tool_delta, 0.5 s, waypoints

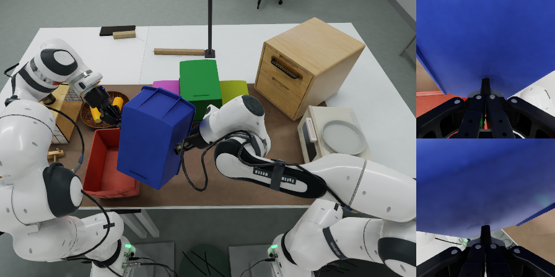R -101 720 437, -64 76 6, 63 48 61, 0. L -307 713 530, 56 69 -46, 2 -56 -83, 0. Camera 1078, 0 83 56, 100 0 0

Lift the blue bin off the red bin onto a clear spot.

R435578533475504445499 L517484661525518538500
